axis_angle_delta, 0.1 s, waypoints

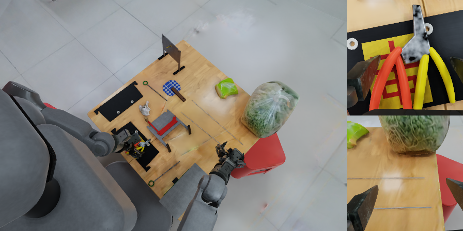R 544 -201 127, 80 13 -58, 15 -99 0, 88. L 230 147 15, 42 -10 -90, -21 -98 1, 87. Camera 171 -177 1111, 26 28 -93, 73 -68 0

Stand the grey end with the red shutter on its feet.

left position: 0.1 -0.1 0.1; rotation: -0.12 0.75 0.65 0.5; gripper: 8.1
